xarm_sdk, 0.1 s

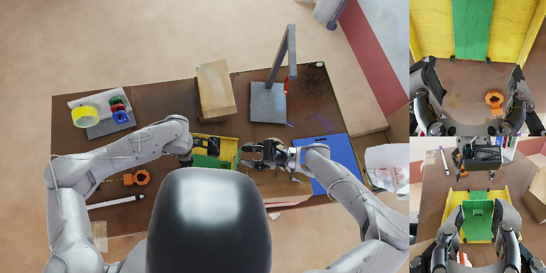R 415 -112 185, 4 98 -19, 100 -4 0, 42. L 407 71 101, 1 -15 -99, -100 -6 -1, 93. Camera 74 -3 1224, 35 2 -93, 10 -99 1
right.set_servo_cartesian([414.7, -111.9, 185.2, 178.7, -79.2, 89.0])
right.set_gripper_position(293)
left.set_servo_cartesian([407.3, 70.7, 101.4, -179.7, -8.6, -86.6])
left.set_gripper_position(652)

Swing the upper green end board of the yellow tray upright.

right.set_servo_cartesian([413.6, -112.1, 184.2, 178.9, -78.9, 89.1])
right.set_gripper_position(222)
left.set_servo_cartesian([413.0, 48.9, 79.5, -180.0, -4.6, -89.7])
left.set_gripper_position(651)
